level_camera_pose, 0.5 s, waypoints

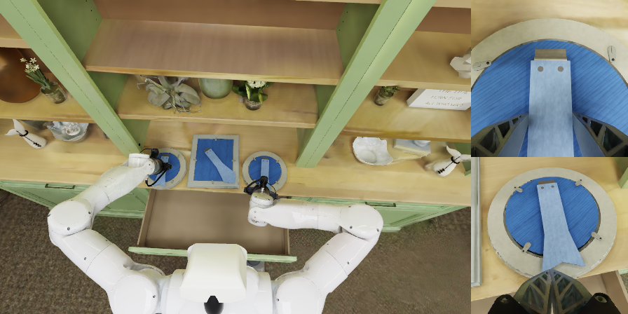R 131 1065 380, 13 81 57, 97 0 -23, 0. L -363 1122 519, 2 90 43, 100 0 -5, 39. Camera 1353, 1 89 46, 100 -1 0
R533766345513581557597500477000 L409781380502590543600500495039

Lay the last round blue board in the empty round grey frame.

R533763343513581557597500478000 L409781379502590543600500495026
